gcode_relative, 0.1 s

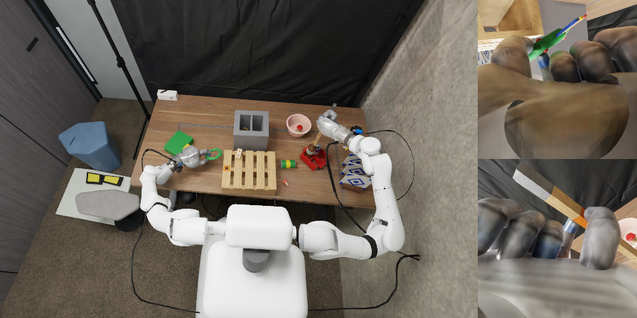R 583 -342 432, 92 -30 -25, -33 -94 -7, 11, tips -44 -159 215, -46 -192 218, -19 -163 136, 2 -167 131, 22 -172 125. L 503 250 118, 23 -71 -67, 80 -25 54, 10, tips -37 152 211, -41 188 216, -11 152 137, 10 155 132, 31 158 127. Camera -179 42 1379, 48 2 -88, 6 -100 1

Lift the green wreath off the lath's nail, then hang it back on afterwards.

T1 G91 G1 X-0.8 Y-1.6 Z-1.8 A0.0 B0.0 C0.0 S0.0
T2 G91 G1 X0.0 Y0.0 Z0.0 A0.0 B0.0 C0.0 S0.0
